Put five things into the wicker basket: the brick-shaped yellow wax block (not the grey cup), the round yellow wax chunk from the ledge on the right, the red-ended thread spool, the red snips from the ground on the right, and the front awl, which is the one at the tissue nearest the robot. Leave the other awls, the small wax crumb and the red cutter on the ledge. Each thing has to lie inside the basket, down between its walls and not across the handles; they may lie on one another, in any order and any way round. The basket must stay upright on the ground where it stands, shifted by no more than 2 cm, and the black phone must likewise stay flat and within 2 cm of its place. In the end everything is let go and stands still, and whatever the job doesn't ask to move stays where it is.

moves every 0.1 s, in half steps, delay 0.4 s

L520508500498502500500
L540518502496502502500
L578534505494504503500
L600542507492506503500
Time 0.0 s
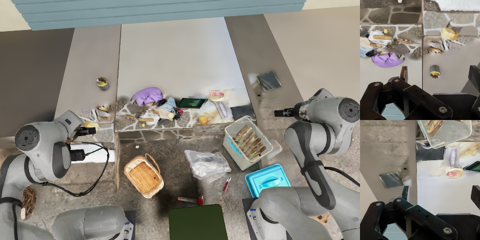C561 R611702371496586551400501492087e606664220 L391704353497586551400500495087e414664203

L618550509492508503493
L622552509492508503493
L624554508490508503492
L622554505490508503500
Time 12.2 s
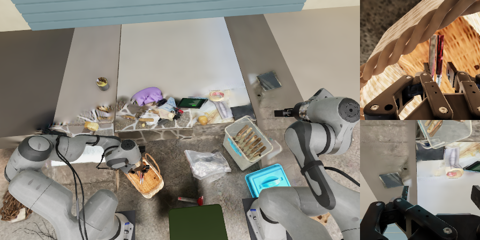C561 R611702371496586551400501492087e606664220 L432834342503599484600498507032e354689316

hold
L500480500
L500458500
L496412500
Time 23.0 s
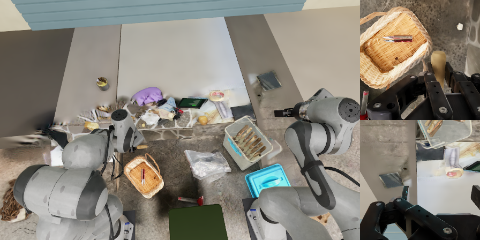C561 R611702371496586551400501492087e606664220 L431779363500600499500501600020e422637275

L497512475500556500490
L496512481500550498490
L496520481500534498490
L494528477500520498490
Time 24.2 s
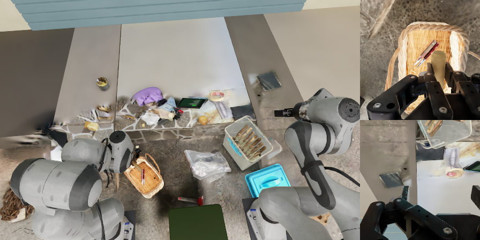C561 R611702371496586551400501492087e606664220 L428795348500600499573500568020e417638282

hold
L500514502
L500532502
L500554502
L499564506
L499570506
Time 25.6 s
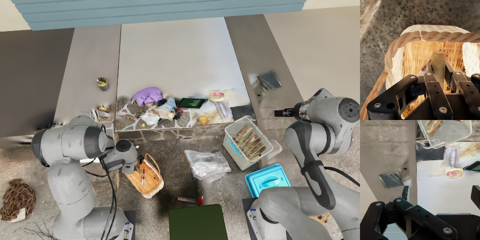C561 R611702371496586551400501492087e606664220 L428822348500600499573501568020e411656318

L498522502e533522512
L498512502500500500514e506508505
L490504497498500500511
L494498501500502500511
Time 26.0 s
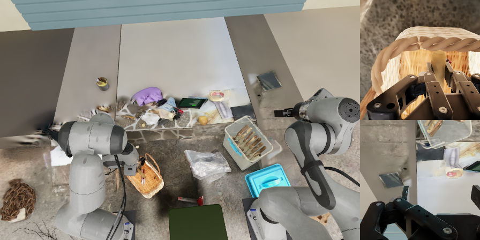C561 R611702371496586551400501492087e606664220 L428830348500600499573501568020e423665326

L497500506e502502502
L502502498
hold
L496502502
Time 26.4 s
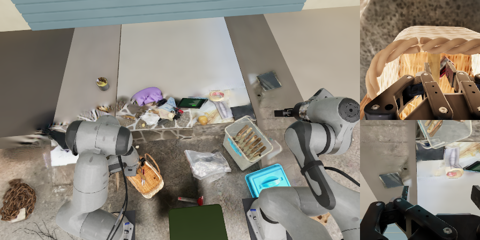C561 R611702371496586551400501492087e606664220 L428832348500600499573500568029e426667327

hold
hold
hold
hold
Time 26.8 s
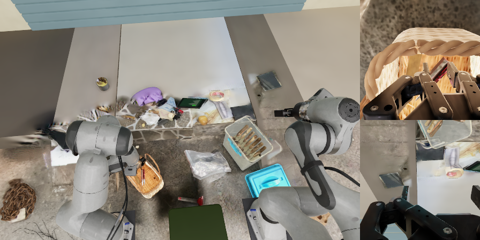C561 R611702371496586551400501492087e606664220 L428832348500600499573501568031e427667327

hold
hold
hold
hold
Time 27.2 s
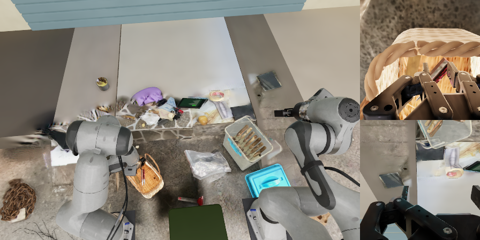C561 R611702371496586551400501492087e606664220 L428832348500600499574501568031e427667327

R485512508498498498500 L500478500
R472524517494494495500 L500458500
R446546532491490493500 L496416500
R433558543487488493500 L492394499
R418570551485486492500 L492390495e405408379
R415572555485484492500 L495400491e457424377
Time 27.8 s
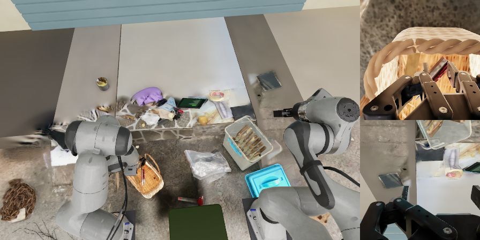C561 R609704371497587550400502490087e606662221 L429830348500600499574501568031e424664325

R411574557485482492500 L501414494
R411572557485482492500 L496418498e550448379
R411572557483482492500 L494426495e583460382
R411574557483482492500 L499430494e599472384
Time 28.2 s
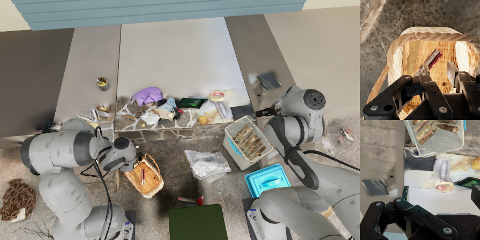C561 R594717380497591541402506480087e607651236 L428811349500600500573500568031e407648307

R411574557485482494500 L496426498e598482378
R411574557485482494500 L490424499e588490379
R413574555483482494500 L481422510498496500500e564498396
R411574557483482494500 L473426523498494498500
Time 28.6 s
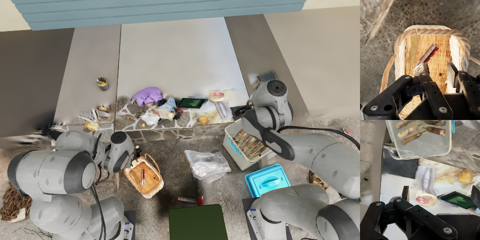C561 R576733391498596529407509465087e604639262 L428798349500600500573500568031e413639287

R413572557482482496500 L451444539498484498510
R413572557484480496500 L436456547498474500510
R420578552482480496500 L421468564498468502516
R427586546482480496500 L411474577498468502508
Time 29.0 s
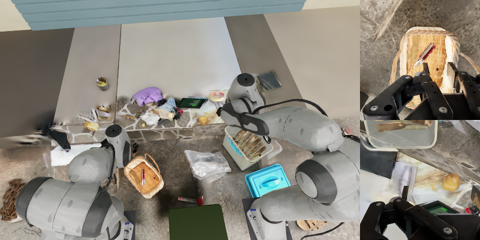C561 R557750402499599517413508451087e597637291 L425782351499600500572500569031e427637267

R446590536488486499500 L402482582496468500515
R463592528494494499500 L405480578496468502508
R482582514 L418478571498472502512
R489570511 L427482564498474502506
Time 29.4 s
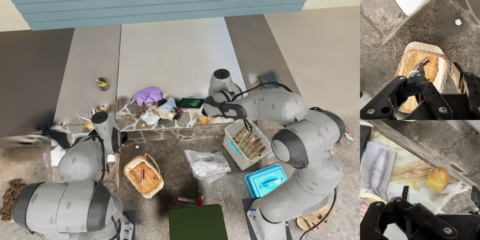C561 R539767412500600504422503438087e589645316 L411773363500600501557499582046e425637269

R497546506 L440488550498478502509
R500534504 L447490542498484502500
R500514504 L465490526500488502505
R500504502 L474492517498492502500
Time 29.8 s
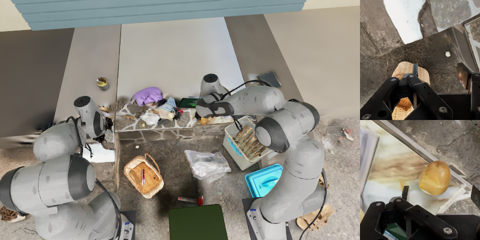C561 R532785416501600499425500434087e583656331 L392769379501600500536500593062e411638282

L487496507
L494498503
L496500498
L496498496
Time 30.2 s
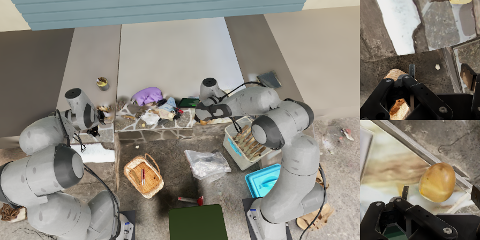C561 R532791417500600500425500434087e582659334 L383768387501600500525500597069e402639288

L496498498
L496498498
hold
hold
